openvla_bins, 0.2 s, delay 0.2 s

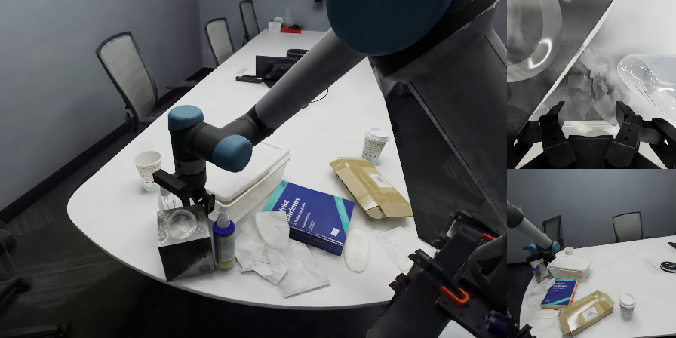R -162 117 776, -5 80 60, -80 -39 45, 60. Camera 619, 3 -81 -59

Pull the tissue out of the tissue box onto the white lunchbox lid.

128 128 129 128 128 128 179
